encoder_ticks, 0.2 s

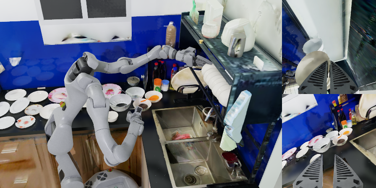R joints -62 -62 -26 -138 59 -30 13, 301 80 228, 22 88 -43, 84 -40 -38, 35. L joints -12 10 21 -57 -117 47 18, 778 -116 646, 55 -84 1, -24 -15 96, 6. Camera -217 -1385 1468, 31 77 -56, 93 -37 0
1341,1347,1756,473,2714,1708,2201,35,1911,2163,2289,1397,714,2578,2251,6

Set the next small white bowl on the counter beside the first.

1341,1347,1756,473,2714,1708,2201,36,1896,2177,2271,1391,685,2595,2284,0
